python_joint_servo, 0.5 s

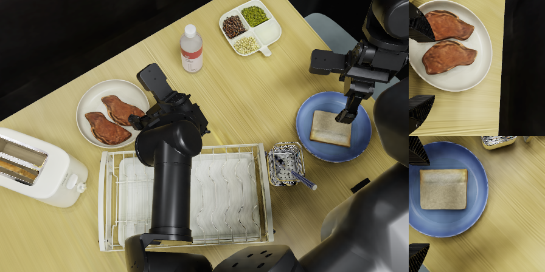R joints -28 -61 55 -120 -91 78 -38, 230 -260 121, 0 0 -100, 71 -71 0, 105. L joints -20 22 -39 -87 63 34 60, 510 178 97, 60 22 -77, 20 -97 -13, 78. Camera 107 256 1056, 25 -17 -95, -56 -83 0
right.servo_j([-0.496, -1.067, 0.966, -2.093, -1.586, 1.363, -0.656])
right.gripper.move(0.105)
left.servo_j([-0.347, 0.385, -0.676, -1.526, 1.096, 0.589, 1.046])
left.gripper.move(0.078)

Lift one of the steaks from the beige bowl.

left.servo_j([-0.362, 0.146, -0.520, -1.317, 1.099, 0.320, 1.246])
left.gripper.move(0.079)
